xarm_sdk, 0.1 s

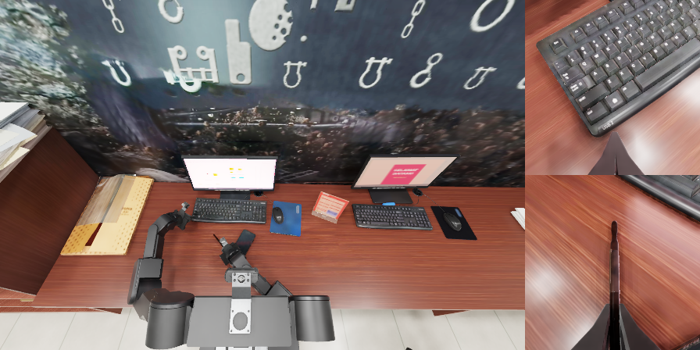R 352 134 23, 58 51 -64, 66 -75 0, 7. L 505 333 75, 52 -41 -75, -62 -79 0, 0. Camera -57 -45 1173, 62 -2 -78, -1 -100 2
right.set_servo_cartesian([352.5, 133.5, 23.2, 179.9, -50.6, 41.1])
right.set_gripper_position(63)
left.set_servo_cartesian([505.4, 333.4, 74.8, 179.9, -41.5, -38.0])
left.set_gripper_position(0)

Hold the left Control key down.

right.set_servo_cartesian([354.5, 132.4, 24.2, 179.4, -50.8, 41.1])
right.set_gripper_position(0)
left.set_servo_cartesian([505.4, 333.3, 74.7, 179.9, -41.5, -38.0])
